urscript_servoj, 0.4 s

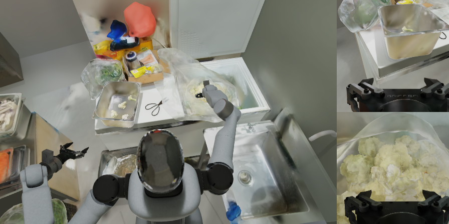R joints -159 -70 64 37 137 -26 4, 784 -356 -86, 53 -8 -84, 0 -100 10, 102. L joints 142 -53 -112 -121 -52 34 52, 298 465 164, 75 -31 -59, -37 -93 1, 102. Camera -195 -17 1185, 55 -2 -83, -7 -100 -2
servoj([-2.7785, -1.2286, 1.1191, 0.6420, 2.3869, -0.4526, 0.0751]) # right
rq_move(0) # right
servoj([2.4841, -0.9240, -1.9613, -2.1129, -0.9139, 0.5998, 0.9000]) # left
rq_move(0) # left

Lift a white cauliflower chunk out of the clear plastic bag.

servoj([-2.8206, -1.2520, 1.1155, 0.5577, 2.3809, -0.4739, 0.0393]) # right
rq_move(129) # right
